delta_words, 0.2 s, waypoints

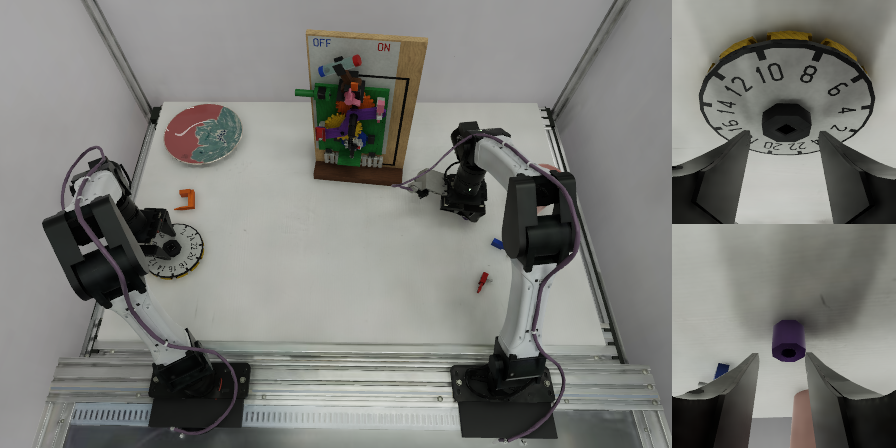R 319 926 564, 1 100 -2, 13 2 99, 42. L -403 919 468, 0 100 0, 7 0 100, 59. Camera 962, -1 87 50, 100 1 0

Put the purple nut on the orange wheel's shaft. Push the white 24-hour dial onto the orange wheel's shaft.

R left 1 down 16 away 5 tipaway 1 cw 1 L left 3 down 12 away 5 tipaway 1 open 1
